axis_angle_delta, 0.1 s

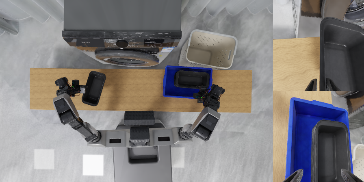R 270 -416 521, 35 11 -93, 94 -10 34, 51. L 332 388 469, 24 -41 -88, -28 -90 34, 8. Camera 298 -15 1600, -1 2 -100, -4 -100 -2

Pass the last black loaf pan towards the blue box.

right position: 0.0 0.0 0.0; gripper: 5.2
left position: 0.6 -6.5 3.2; rotation: -0.04 -0.46 -0.89 3.3; gripper: 0.0
